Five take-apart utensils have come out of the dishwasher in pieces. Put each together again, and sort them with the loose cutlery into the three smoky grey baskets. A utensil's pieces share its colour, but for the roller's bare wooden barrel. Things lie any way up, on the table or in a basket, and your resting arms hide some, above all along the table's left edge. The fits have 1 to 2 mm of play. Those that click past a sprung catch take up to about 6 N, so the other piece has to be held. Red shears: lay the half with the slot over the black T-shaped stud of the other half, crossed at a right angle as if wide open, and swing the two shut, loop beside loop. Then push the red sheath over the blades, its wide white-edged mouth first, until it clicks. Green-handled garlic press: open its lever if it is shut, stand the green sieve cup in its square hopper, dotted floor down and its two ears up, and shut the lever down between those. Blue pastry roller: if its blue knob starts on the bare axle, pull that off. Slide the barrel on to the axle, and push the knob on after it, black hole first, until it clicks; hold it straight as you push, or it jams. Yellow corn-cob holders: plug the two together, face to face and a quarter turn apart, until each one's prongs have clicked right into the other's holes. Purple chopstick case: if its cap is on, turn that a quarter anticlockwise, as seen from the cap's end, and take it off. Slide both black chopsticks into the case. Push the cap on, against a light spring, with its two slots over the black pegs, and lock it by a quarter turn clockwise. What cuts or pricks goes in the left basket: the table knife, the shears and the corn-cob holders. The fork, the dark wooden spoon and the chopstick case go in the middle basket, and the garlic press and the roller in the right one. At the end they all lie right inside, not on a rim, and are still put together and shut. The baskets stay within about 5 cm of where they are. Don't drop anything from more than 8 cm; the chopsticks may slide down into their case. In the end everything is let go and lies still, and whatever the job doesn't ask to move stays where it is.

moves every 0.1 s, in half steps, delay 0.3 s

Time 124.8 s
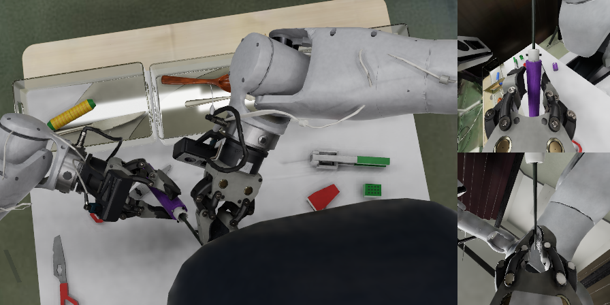C581 R487695242461531413584550481004e579638279 L476725258592524469463531413029e394654226

R493514505
R493512505
R495512506
R495512506
R496508504
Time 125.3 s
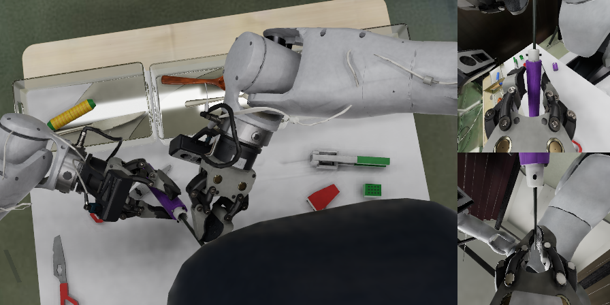C581 R485698244461531413584550481004e576640279 L476725258592524469463531413029e394654226

R498504502
hold
hold
hold
hold
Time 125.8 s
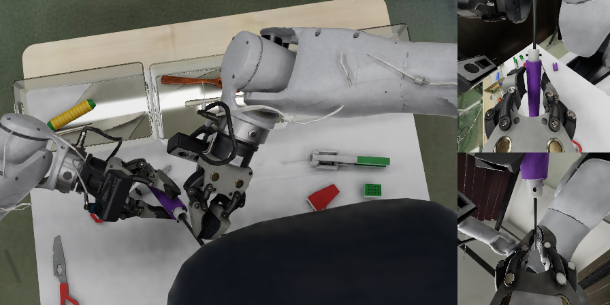C581 R485700244461531413584550481004e577640279 L476725258592524469463531413029e394654226

R509478489
R521456476
R525442473
R527442473
R527440473
R529440473
R527440473
R527442475
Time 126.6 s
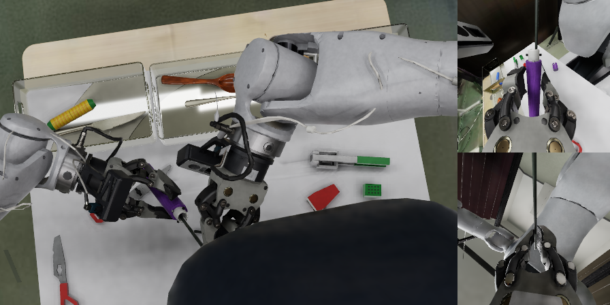C581 R491687236462531413584550480004e585634278 L476725258592524469463531413029e394654226

R525448477
R522454478
R513474489
R504490498
hold
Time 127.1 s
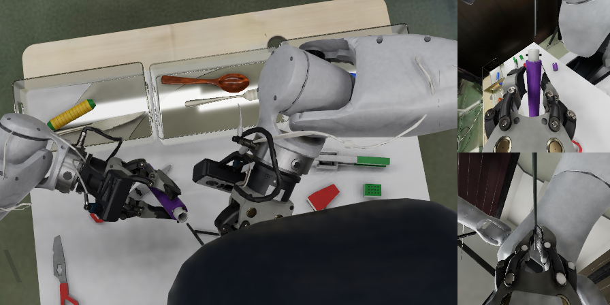C581 R497675230462531413584550480004e593628276 L476725258592524469463531413029e394654226

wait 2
R495506506
R491510509
R491512507498498500497
R496508502
R496510502e485492504
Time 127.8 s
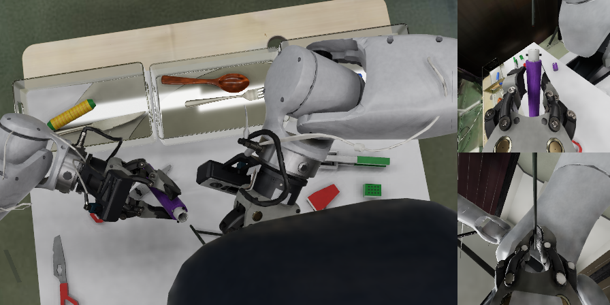C581 R497675231461531413584550481004e594627276 L476725258592524469463531413029e394654226

R496512504e483490504
R495514508
R493512507
R496508504
R500504500
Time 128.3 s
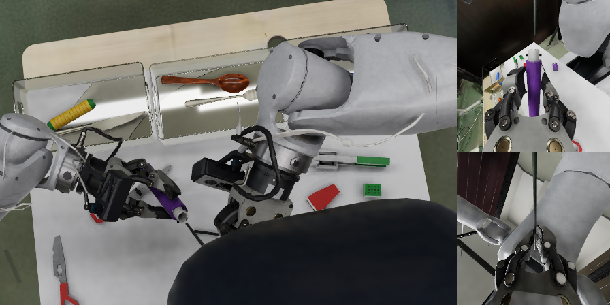C581 R495678233462531413584550481004e591627277 L476725258592524469463531413029e394654226

hold
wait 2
R498508500498500498497
R496514500
R496516502
R496514504
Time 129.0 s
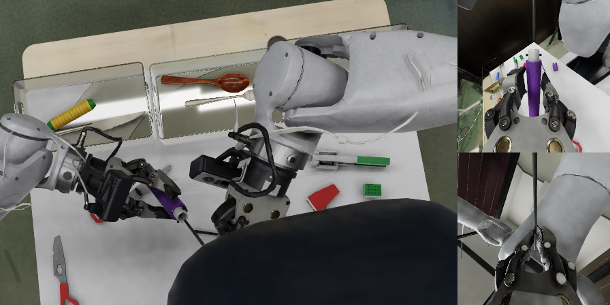C581 R495679233462530413585550481004e590627277 L476725258592524469463531413029e394654226

R496512504
R494510503
R493512505
R495512506
R498508502
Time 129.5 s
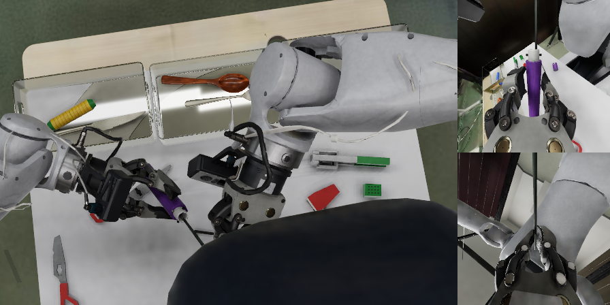C581 R493682234462530413585549480004e588629278 L476725258592524469463531413029e394654226

hold
hold
hold
R493518509
R484536518
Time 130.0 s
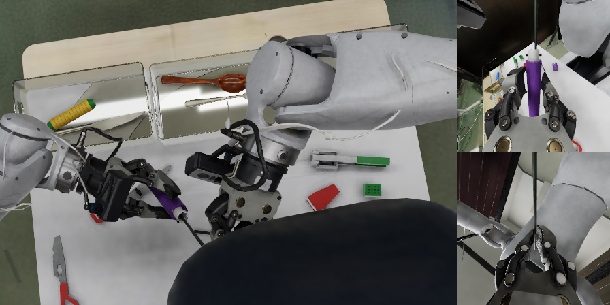C581 R493683235462530413585549480004e586631278 L476725258592524469463531413029e394654226

R479544524
R477544524
R477544524
R477544524500500502497e472538501
R486526515e486528500
R487520511
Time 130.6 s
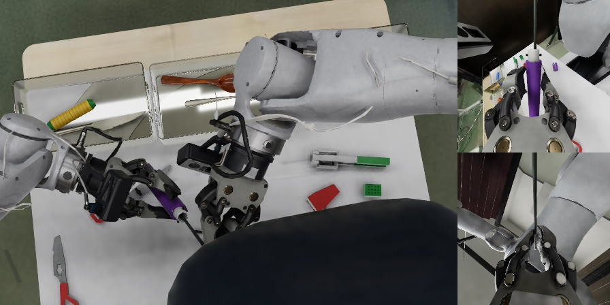C581 R488693241462530413585549481004e580636279 L476725258592524469463531413029e394654226

R487522513
R487524513
R491516509
R491514507
R493512507
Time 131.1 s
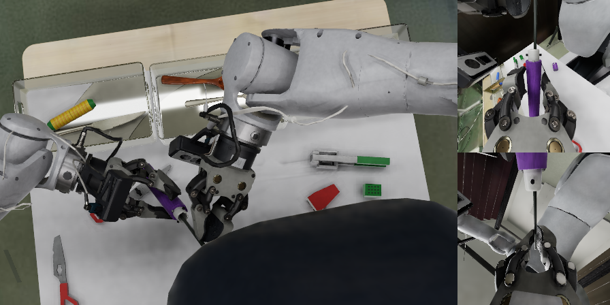C581 R485700244462530413584550481004e575641279 L476725258592524469463531413029e394654226

R493512507
R493512507
R493512507
R495510506
R496508504
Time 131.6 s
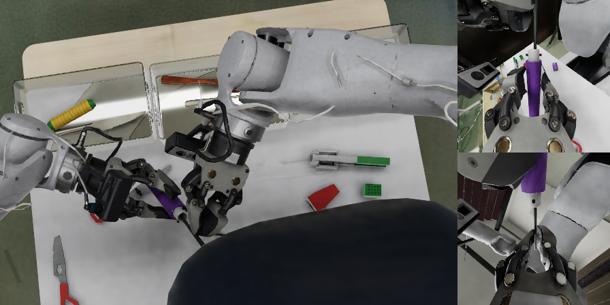C581 R483704246462530413584550481004e571644279 L476725258592524469463531413029e394654226

R498504502
hold
hold
hold
R500498500502500500515
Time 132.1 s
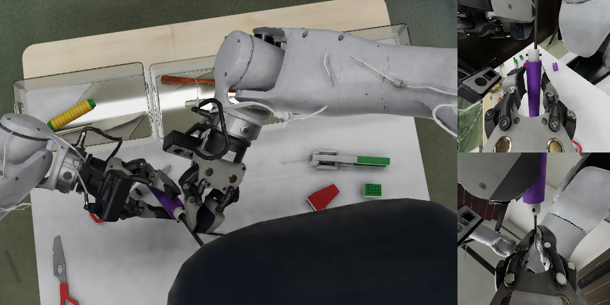C581 R483705247462530413584550481004e570645279 L476725258592524469463531413029e394654226

R500498500502500500515
R500498502500500500512
R500500504
hold
hold
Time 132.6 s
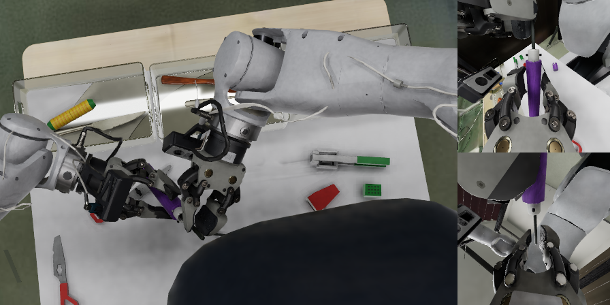C581 R483705247462530412584550481018e570645279 L476725258592524469463531413029e394654226

hold
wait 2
R514476500
R530450499
R530462505512498505509
R525488507521494508509
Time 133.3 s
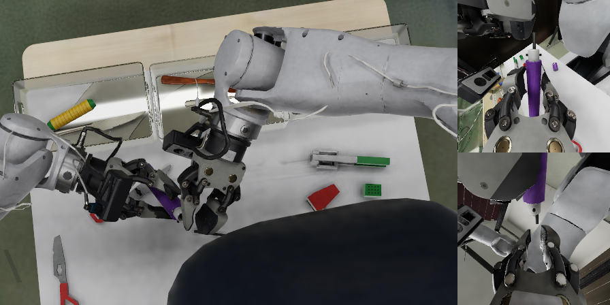C581 R484704246463530412585550481018e571644279 L476725258592524469463531413029e394654226

R514520502527490509506 L488492499
R506540503531490511500 L476486495
R502550500533488512500 L468484495
R502552498533486510500 L470484495
R502550496533486510500e498508500 L468482495
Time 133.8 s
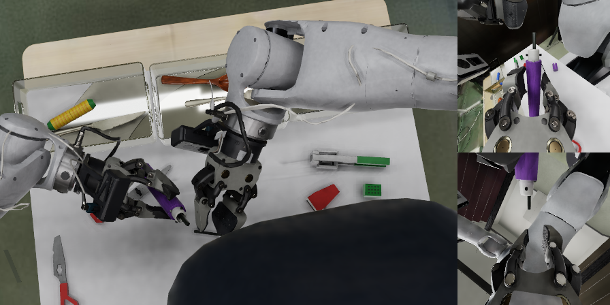C581 R489706247466546418581559499027e576638280 L473722258592524469463531413029e393653225

R502550496531484509500e500510500 L466480494
R498548496529484509500 L466480494
R498550496531484509500 L466480494
R503552494529482507500 L466482494
R504552498530480505500 L468482495
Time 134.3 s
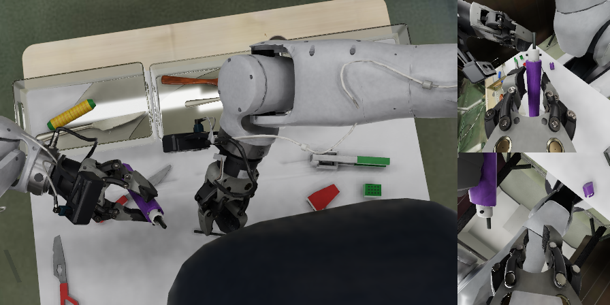C581 R489718247471565429575561525027e575638280 L466718257592524469463531413029e390649221

R502552498530480505500 L474486495
R502550496530478505500e484508500 L478488496
R502550496530478503500e480510498 L480490496
R499550492528478503500 L480488496
R501552492528476503500 L488494497
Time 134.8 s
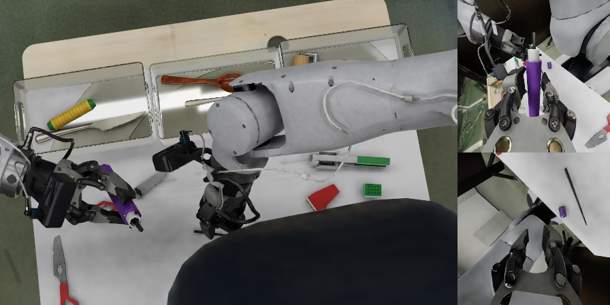C581 R490733248478581446564554555027e570638280 L459713256592524469463531413029e388646218

R503554492526476501500 L496500498
R505554494526476499500
R503554494526474499500
R503554492526474497500 Le501490506
R503554494527474495500e455522487 Le501488508
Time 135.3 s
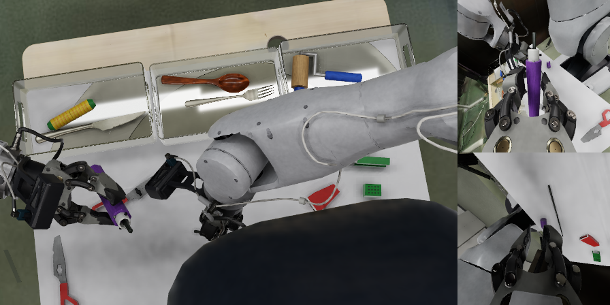C581 R491748247487594467547535581027e561641278 L456712256592524470463531413029e387644217

R503552494525474495500e457526485
R501546492521478496500
R501532494514484498500
R500526496512488497500
R500524500512488497500
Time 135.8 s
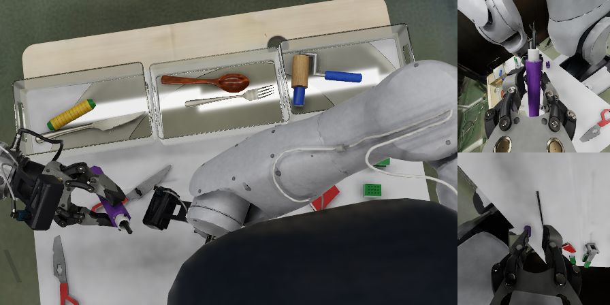C581 R491760247495599486530515594027e551644276 L456712255592524469463531412029e387643218

R500522496510488497500
R500518498508492499500e497522494
R500512498506494499500e504524496
R500512496502496498500
R498512500504496500500
